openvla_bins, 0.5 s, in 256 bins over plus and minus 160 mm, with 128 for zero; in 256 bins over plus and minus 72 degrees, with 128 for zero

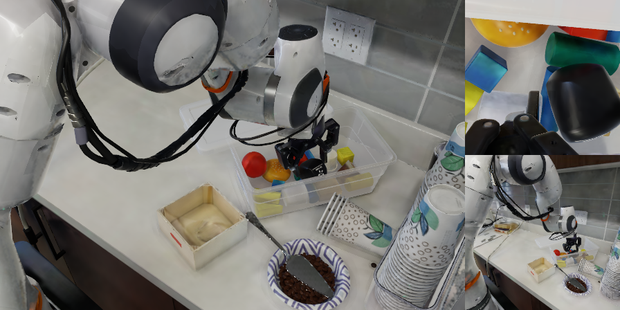R 170 23 1018, 17 67 73, 89 -42 18, 65. Camera 797, 0 -72 -70

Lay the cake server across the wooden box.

104 105 56 130 118 127 171
